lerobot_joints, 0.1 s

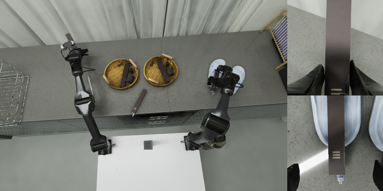R joints -31 93 -80 3 66 -3, 324 -460 97, 25 -11 -96, -41 -91 0, 87. L joints 10 137 -143 11 53 -20, 616 446 129, 70 30 -65, 40 -92 1, 27. Camera -43 -8 1017, 33 2 -94, -5 -100 -3
{"right_j1.pos": -30.8, "right_j2.pos": 93.1, "right_j3.pos": -80.2, "right_j4.pos": 2.7, "right_j5.pos": 66.2, "right_j6.pos": -3.5, "right_grip.pos": 87, "left_j1.pos": 10.4, "left_j2.pos": 136.8, "left_j3.pos": -142.7, "left_j4.pos": 10.9, "left_j5.pos": 52.8, "left_j6.pos": -20.2, "left_grip.pos": 27}

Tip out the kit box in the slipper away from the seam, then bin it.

{"right_j1.pos": -30.5, "right_j2.pos": 97.8, "right_j3.pos": -80.9, "right_j4.pos": 2.7, "right_j5.pos": 63.5, "right_j6.pos": -3.3, "right_grip.pos": 47, "left_j1.pos": 10.4, "left_j2.pos": 136.8, "left_j3.pos": -142.7, "left_j4.pos": 10.9, "left_j5.pos": 52.8, "left_j6.pos": -20.2, "left_grip.pos": 25}
